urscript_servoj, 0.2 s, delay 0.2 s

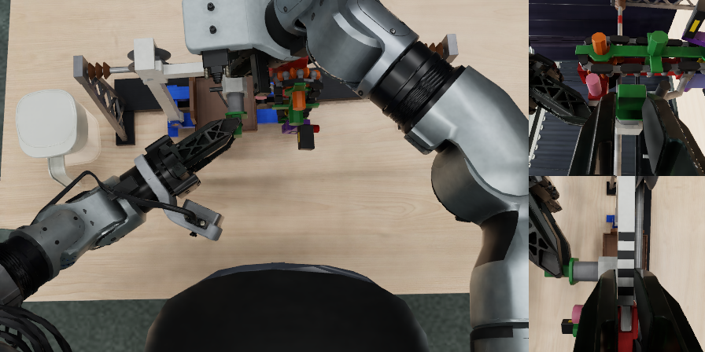R joints -96 -20 61 37 20 35 68, 335 53 237, -3 48 -87, 99 10 2, 11. L joints -36 60 -66 6 44 -12 42, 279 57 194, 59 -81 2, 4 0 -100, 17. Camera 109 20 821, 18 0 -98, 2 -100 0
servoj([-1.6676, -0.3446, 1.0610, 0.6386, 0.3502, 0.6105, 1.1928]) # right
rq_move(222) # right
servoj([-0.6347, 1.0557, -1.1503, 0.1071, 0.7744, -0.2046, 0.7297]) # left
rq_move(201) # left

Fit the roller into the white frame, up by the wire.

servoj([-1.6509, -0.3356, 1.0737, 0.6538, 0.3494, 0.6139, 1.2000]) # right
rq_move(255) # right
servoj([-0.6650, 1.0359, -1.1529, 0.1629, 0.7658, -0.2481, 0.7353]) # left
rq_move(255) # left
